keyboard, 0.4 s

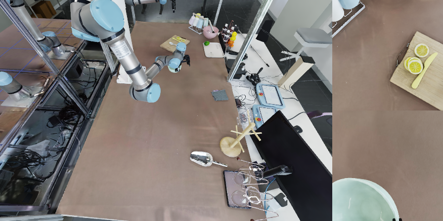R 105 897 1101, -5 96 28, 17 29 -94, 3. L 106 704 1940, 16 99 -3, -14 0 -99, 87. Camera 1005, 1 82 57, 100 -1 0

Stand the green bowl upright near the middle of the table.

R> f23 x3
